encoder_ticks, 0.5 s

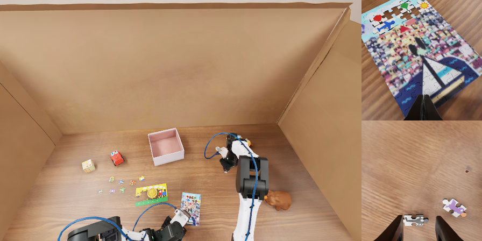R joints -10 126 92 -55 0 -34, 409 -322 25, 2 -1 -100, 41 -91 1, 30. L joints -72 95 20 28 -20 -18, 151 -41 16, 51 -51 -69, -71 -70 -1, 2. Camera -47 -32 909, 70 -3 -72, -6 -100 -1
1937,3481,3095,1424,2050,1656,30,1228,3124,2273,2366,1825,1838,2

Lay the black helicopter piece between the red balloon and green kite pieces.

1936,3488,3070,1429,2048,1656,31,1227,3123,2282,2339,1825,1837,3
